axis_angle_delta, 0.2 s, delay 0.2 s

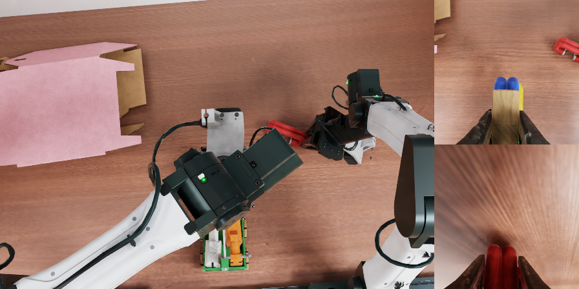R 339 -194 29, 14 47 -87, -93 35 4, 24. L 240 10 266, 55 1 -84, -2 -100 -3, 16. Camera 38 20 909, 33 -1 -94, -7 -100 -1

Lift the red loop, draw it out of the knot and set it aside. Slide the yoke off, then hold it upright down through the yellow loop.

right position: 0.0 0.0 0.0; rotation: -0.70 -0.69 -0.16 0.1; gripper: 5.0
left position: 0.0 0.0 0.0; rotation: 0.87 0.49 -0.07 0.1; gripper: 0.0
